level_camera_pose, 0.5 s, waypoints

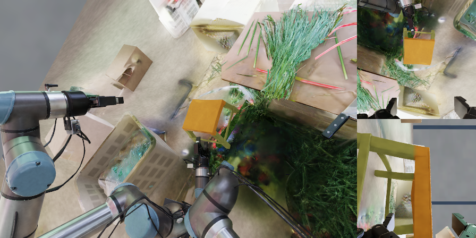R -459 931 419, 7 1 100, 0 -100 1, 87. L -496 335 372, 14 86 49, -96 0 28, 87. Camera 1134, -49 73 47, 83 56 0
R385733355507501600500400501087 L376584343514586549404500528087

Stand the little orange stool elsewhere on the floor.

R387731379507501600500400501070
